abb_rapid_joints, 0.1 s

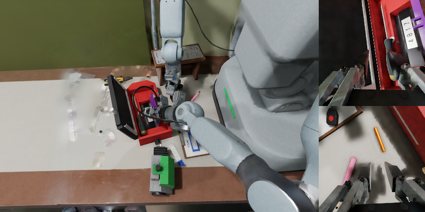R joints 5 53 -107 93 69 -22 1, 254 -141 50, -6 24 -97, 93 -33 -14, 26. L joints 36 -51 49 -97 11 29 2, 420 -18 151, 57 -48 -67, -77 -3 -64, 33. Camera 379 439 911, -3 -54 -84, -100 8 -1
T_ROB_R: MoveAbsJ [5.2,52.9,-107.0,93.5,69.2,-21.7,1.4], vmax, fine, tool0;
T_ROB_R: g_MoveTo 25.7;
T_ROB_L: MoveAbsJ [36.4,-51.2,49.4,-97.0,11.3,29.3,2.0], vmax, fine, tool0;
T_ROB_L: g_MoveTo 33.3;

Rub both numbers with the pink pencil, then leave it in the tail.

T_ROB_R: MoveAbsJ [2.8,54.1,-100.7,97.5,85.8,-32.9,14.0], vmax, fine, tool0;
T_ROB_R: g_MoveTo 31.8;
T_ROB_L: MoveAbsJ [31.6,-40.9,54.7,-104.8,24.2,26.5,10.5], vmax, fine, tool0;
T_ROB_L: g_MoveTo 28.0;
